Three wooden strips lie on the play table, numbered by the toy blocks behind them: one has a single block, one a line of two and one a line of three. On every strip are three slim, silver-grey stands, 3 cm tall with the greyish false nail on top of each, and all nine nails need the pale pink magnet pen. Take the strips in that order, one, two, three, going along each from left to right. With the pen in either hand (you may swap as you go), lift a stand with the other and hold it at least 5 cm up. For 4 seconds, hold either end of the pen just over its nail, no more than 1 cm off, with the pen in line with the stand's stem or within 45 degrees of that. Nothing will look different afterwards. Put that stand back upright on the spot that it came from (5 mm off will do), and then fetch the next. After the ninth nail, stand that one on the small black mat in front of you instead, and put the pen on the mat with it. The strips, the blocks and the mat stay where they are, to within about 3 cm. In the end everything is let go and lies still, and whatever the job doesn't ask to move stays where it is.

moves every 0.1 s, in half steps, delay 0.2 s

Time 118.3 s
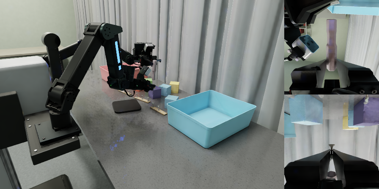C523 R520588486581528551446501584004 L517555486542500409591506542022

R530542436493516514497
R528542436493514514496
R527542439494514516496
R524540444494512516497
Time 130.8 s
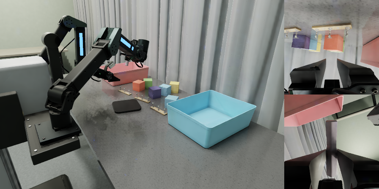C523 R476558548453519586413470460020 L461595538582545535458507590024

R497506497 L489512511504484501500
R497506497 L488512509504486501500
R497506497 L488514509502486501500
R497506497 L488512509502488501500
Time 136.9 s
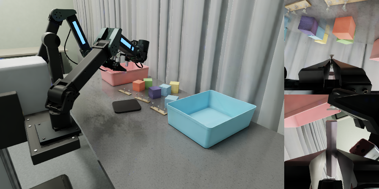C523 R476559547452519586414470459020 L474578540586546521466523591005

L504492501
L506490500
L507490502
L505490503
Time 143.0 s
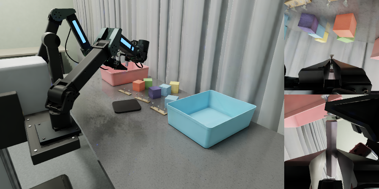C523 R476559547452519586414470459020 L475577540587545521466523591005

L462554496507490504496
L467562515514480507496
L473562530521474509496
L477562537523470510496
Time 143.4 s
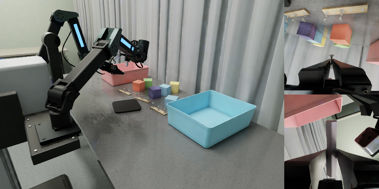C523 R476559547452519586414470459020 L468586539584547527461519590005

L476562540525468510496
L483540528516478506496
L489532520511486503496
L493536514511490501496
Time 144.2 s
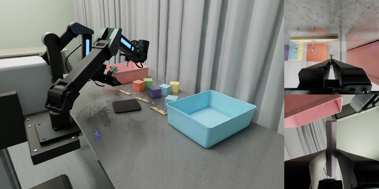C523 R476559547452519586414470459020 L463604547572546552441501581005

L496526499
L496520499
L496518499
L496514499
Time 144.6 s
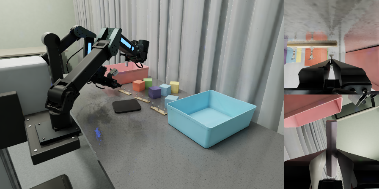C523 R476559547452519586414470459020 L463608547572545553441501580005

L496514499
L496516499
L494518500
L494512500
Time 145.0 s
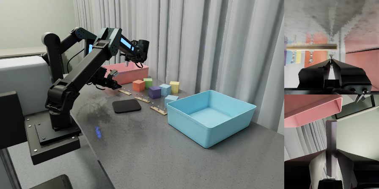C523 R476559547452519586414470459020 L463610547572545553441501580005

L495506497
L495506497
L494506500
L494506500
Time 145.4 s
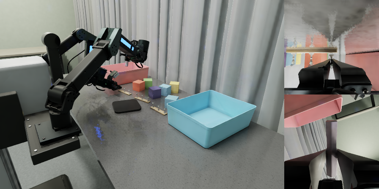C523 R476559547452519586414470459020 L463611547572545553441501581005

L495506497
L495506497
L495506497
L493506498
L494506500
L494506500
L495506497
L495506497
L495508497
L495508495
L493508496
L493506498
L493508498
L493508498
L493506498
L493506498
L493506498
L494506500
L493506498
L494506500
L494506500
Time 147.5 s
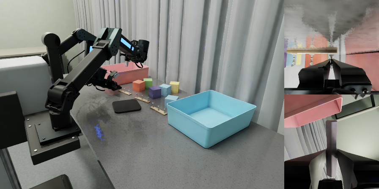C523 R476559547452519586414470459020 L463611547572545553441501580005

L496506499
L496504499
L496504499
L496504499
L496504499
L496504499
L496504499
L496504499
L498504499
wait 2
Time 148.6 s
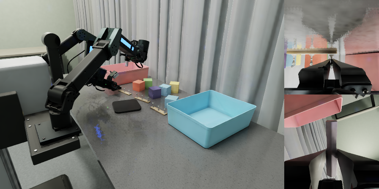C523 R476559547452519586414470459020 L463612547572545553440500580005

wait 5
L500500500500500500519
L500500500500500500519
L500500500500500500513
hold
hold
hold
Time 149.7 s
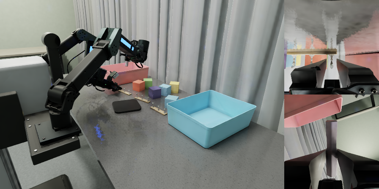C523 R476559547452519586414470459020 L463612547572545553440500580022

hold
L490492492
L479484485
L477472477
L478464473
L501472465
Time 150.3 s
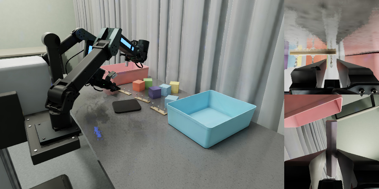C523 R476559547452519586414470459020 L459610544571547553440499580022

L524482458
L540496462
L539504477
L527506491498498501500
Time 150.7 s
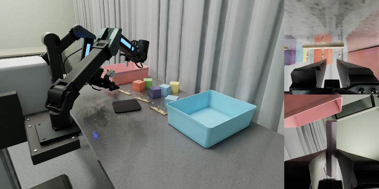C523 R476559547452519586414470459020 L462607536572545552442499581022

L517514502
L515516510
L513516511
L511512509
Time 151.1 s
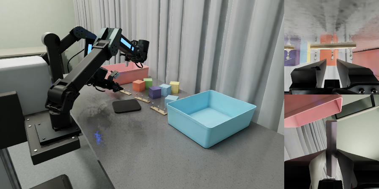C523 R476559547452519586414470459020 L467608535572545553441499581022

L510508506
L510508506
L510510508
L509510510
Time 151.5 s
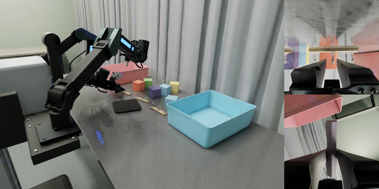C523 R476559547452519586414470459020 L469610536572545553441499581022

L506508507
L504504501
L502504499
hold
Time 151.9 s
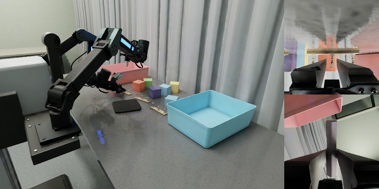C523 R476559547452519586414470459020 L470611538571545554440499580022

hold
hold
hold
hold
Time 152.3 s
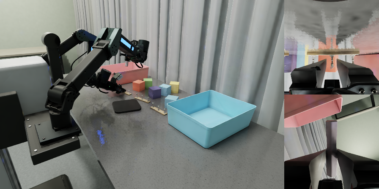C523 R476559547452519586414470459020 L470612538571546553441499580022

hold
L500500500500500500478
L500500500500500500478
L500500500500500500491
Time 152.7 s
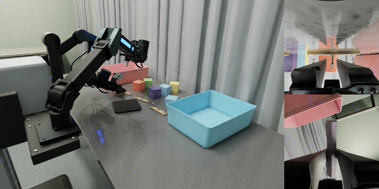C523 R476559547452519586414470459020 L470612538572546553441500581016

hold
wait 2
L500484500
L500466500
L502442499498504499496
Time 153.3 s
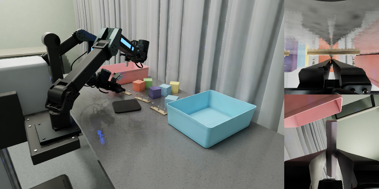C523 R476559547452519586414470459020 L470611538571546553441499581005

L499430498495506497496
L497430497488516495496
L495436495483524492496
L494436493479528491496
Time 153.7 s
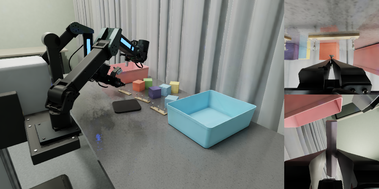C523 R476559547452519586414470459020 L470599538575546548444503583005

L495434489479530491496
L501440489481528493496
L504448493484524494496
L516458500489516499496
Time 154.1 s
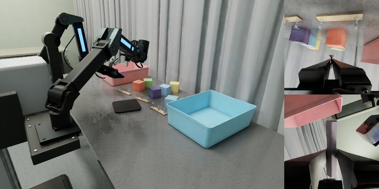C523 R476559547452519586414470459020 L469586538584546529460518590005

L529458509496508499496
L527470509
L521476507
L511486503
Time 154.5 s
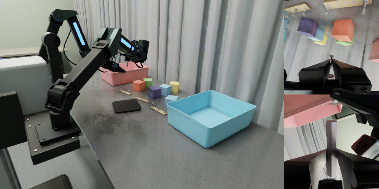C523 R476559547452519586414470459020 L473579540586546521466522591005

L506490500
L504494499
L504492499
L504492499
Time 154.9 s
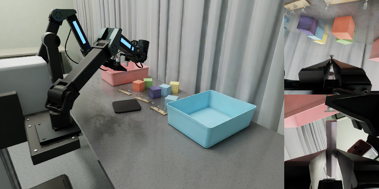C523 R476559547452519586414470459020 L474578540586547521465523591005

L504492499
L504492499
L504492499
L506492498
L504492499
L502494499
L502496499
hold
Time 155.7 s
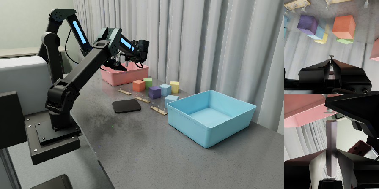C523 R476559547452519586414470459020 L475578540586546521466523591005

hold
hold
hold
hold
hold
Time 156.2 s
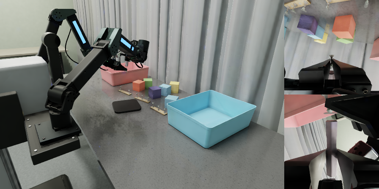C523 R476559547452519586414470459020 L475577540586546521466523591005

hold
hold
hold
hold
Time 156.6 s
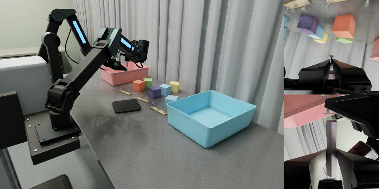C523 R476559547452519586414470459020 L475577540586546521466523591005

hold
hold
hold
hold
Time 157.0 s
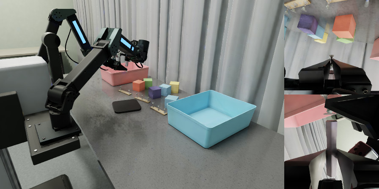C523 R476559547452519586414470459020 L475577540586546521466523591005

hold
hold
hold
hold
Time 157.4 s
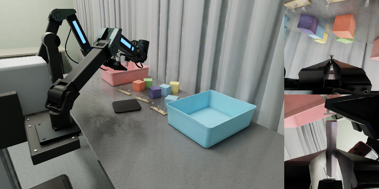C523 R476559547452519586414470459020 L475577540586546521466523591005

hold
hold
hold
hold
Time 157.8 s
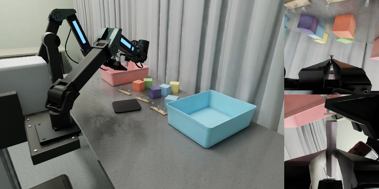C523 R476559547452519586414470459020 L475577540586546521466523591005

hold
hold
hold
hold
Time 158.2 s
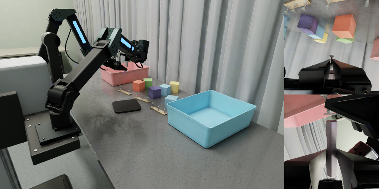C523 R476559547452519586414470459020 L475577540586546521466523591005

hold
hold
hold
hold
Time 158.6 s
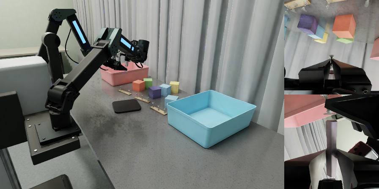C523 R476559547452519586414470459020 L475577540586546521466523591005

hold
hold
hold
hold
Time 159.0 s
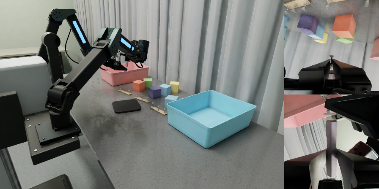C523 R476559547452519586414470459020 L475577540586546521466523591005

hold
hold
hold
hold
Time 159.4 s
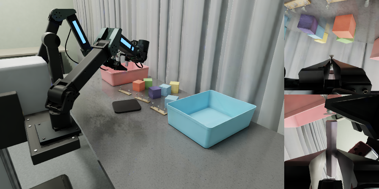C523 R476559547452519586414470459020 L475577540586546521466523591005

hold
hold
hold
hold
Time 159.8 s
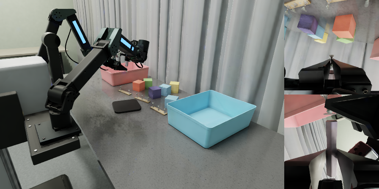C523 R476559547452519586414470459020 L475577540586546521466523591005

L488512493
L476524488
L471540485502496501496
L474552486507490502496
L484560496514480507496
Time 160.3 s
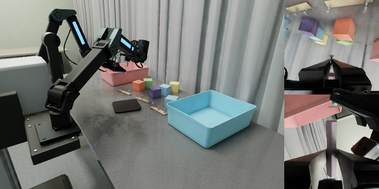C523 R476559547452519586414470459020 L471581538586546521466523591005

L498560507521472507496
L501560512525468508496
L500562515525466508496
L500556515520472505496
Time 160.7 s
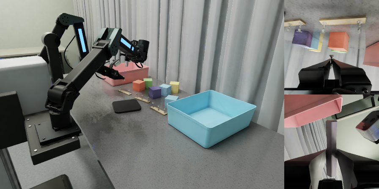C523 R476559547452519586414470459020 L470594536580548537453510588005

L497548513513480503496
L495540512509484502496
L494522508504490501496
L495520505502494501496
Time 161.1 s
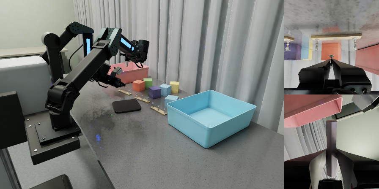C523 R476559547452519586414470459020 L471604537573546551442500582005

L495522505
L493526504
L493522504
L493518504
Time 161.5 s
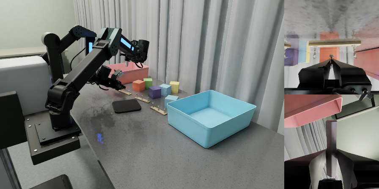C523 R476559547452519586414470459020 L471608537572546552442499581005

L493514504
L493512504
L495514503
L492518502
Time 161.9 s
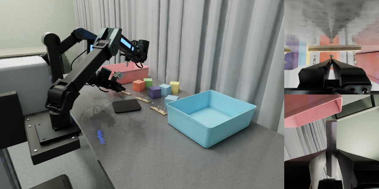C523 R476559547452519586414470459020 L471610537572546552442499581005

L492512502
L493506504
L493504504
L493504504
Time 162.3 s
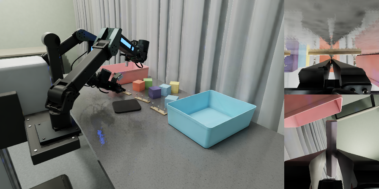C523 R476559547452519586414470459020 L471612537572546552442500581005

L493504504
L492504502
L492504502
L493504504
L493506504
L492504502
L492504502
L492506502
L492506502
L490506503
L491506505
L490506503
L492506502
L492504502
L490506503
L490506503
L492506502
L492506502
L490506503
L490506503
L492506502
L492506502
L490506503
L490506503
L488506503
L486508504
L488508503
L490508503
L490506503
L490506503
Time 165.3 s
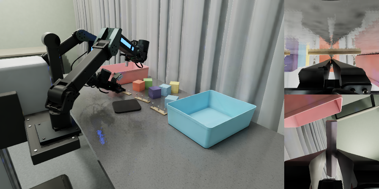C523 R476559547452519586414470459020 L471612538572545552441500581005

L490506503
L493506504
L490506503
L492504502
L493504504
L493506504
L492506502
L494506502
L494504502
L494504502
L494506502
L494506502
L494504502
L494504502501498502520
L494506502501498502520
L494506502501498502513
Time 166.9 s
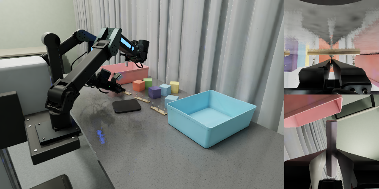C523 R476559547452519586414470459020 L471612538572545553441500581010

L494504502
L494502502
L494504502
L494504502
L486494493
L475486486
L471476479
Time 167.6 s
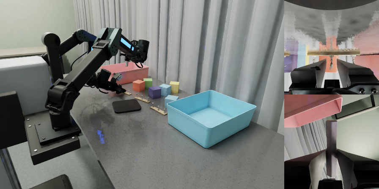C523 R476559547452519586414470459020 L469612537571546553441499581023

L474468474
L499476467499494498500
L525484462499492498500
L537500467498490501500
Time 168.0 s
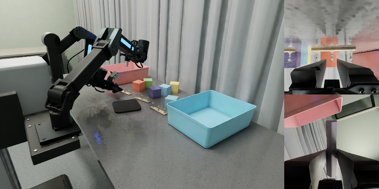C523 R476559547452519586414470459020 L466607532571546553441499580023

L535508482499490502500
L523510494499492502500
L512518505499494502500
L509520512
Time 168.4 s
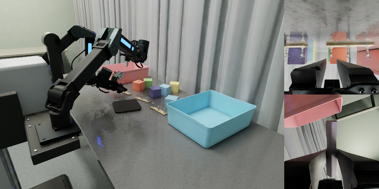C523 R476559547452519586414470459020 L474606526570545555438500579023

L508520514
L508516512
L505514509
L504514507
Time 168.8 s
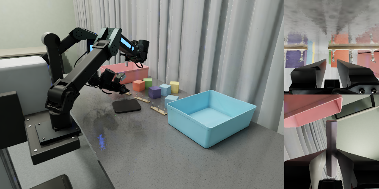C523 R476559547452519586414470459020 L477609528570545556437500578023

L504514507
L505516509
L502514508
L499510504
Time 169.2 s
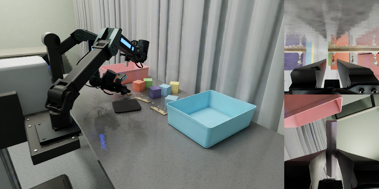C523 R476559547452519586414470459020 L479610530569545556437501577023

L498508501
L496508501
L496506499
L496506499
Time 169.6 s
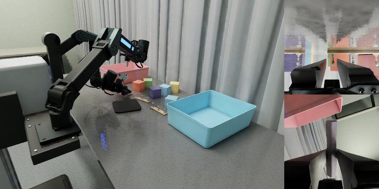C523 R476559547452519586414470459020 L479611530569545556437500577023

L496506501
L496506501
L496506501
L496506499
L496506499
L496506501
L496506499
L496506499
L496504501
L496504499501500502477
L498504499501500502477
L496504499501500502490
L496504501
L496504501
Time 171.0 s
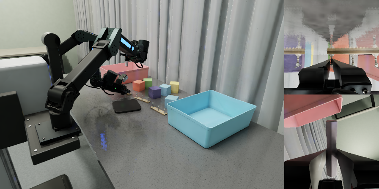C523 R476559547452519586414470459020 L479611530569545556437500578005

L498504499
L498488499
L496472501
L495450503498502501496
L493440504496506499496
L482446509491514496496
